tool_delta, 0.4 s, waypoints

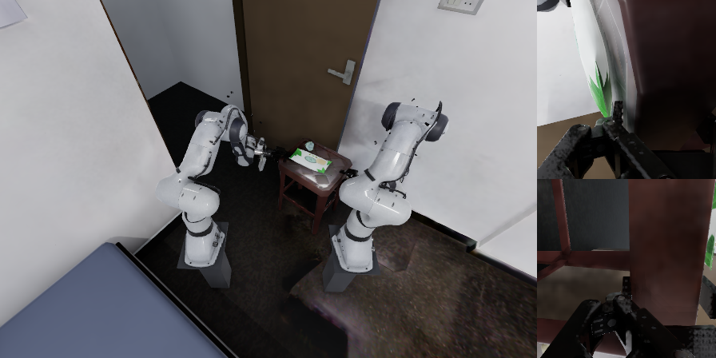R 407 1144 927, -73 25 64, -19 -97 17, 61. L 109 1147 1080, 98 21 -7, -19 97 17, 64. Camera 1144, -1 78 62, 100 2 0

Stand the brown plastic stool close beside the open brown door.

R468512557501499500460 L433517478499503501460
